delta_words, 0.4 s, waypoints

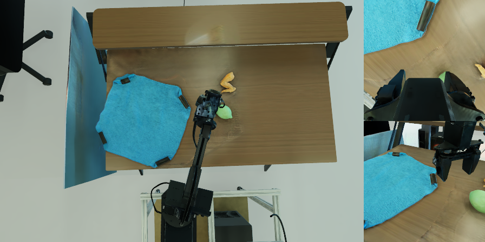R 82 840 136, -3 100 -3, 57 4 82, 56. Camera 923, 1 99 12, 100 -1 0

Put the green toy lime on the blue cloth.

R right 18 down 5 away 2 tipaway 2 ccw 3 tipright 1
